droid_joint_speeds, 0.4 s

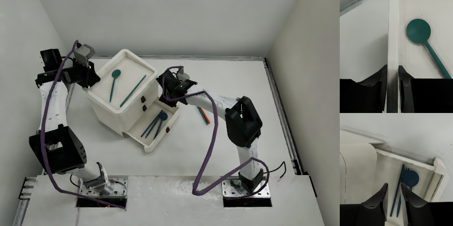R joints 46 117 94 -34 19 66, 375 45 123, 58 13 -80, -31 -87 -37, 17. L joints 20 85 79 -39 43 34, 392 335 267, 71 -48 -51, -55 -83 1, 16. Camera -182 37 964, 50 -1 -87, 0 -100 2

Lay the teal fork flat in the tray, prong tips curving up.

[-0.11, -0.17, -0.56, 0.74, 0.03, -0.62, 0.89, 0.00, 0.00, 0.00, 0.00, 0.00, 0.00, 1.00]
